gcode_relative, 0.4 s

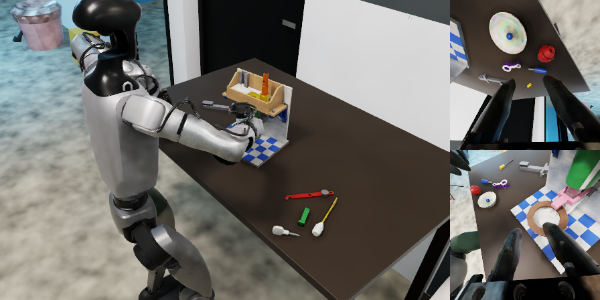R 322 -31 79, 22 73 -65, 96 -29 -1, 35. L 210 227 92, 42 19 -89, -74 65 -20, 45. Camera -293 -829 783, 47 65 -60, 81 -58 0

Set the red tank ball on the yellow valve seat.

T1 G91 G1 X-0.5 Y0.6 Z0.3 A0.0 B0.0 C0.0 S34.2
T2 G91 G1 X-26.0 Y8.3 Z-19.3 A11.6 B-1.8 C-9.1 S45.0
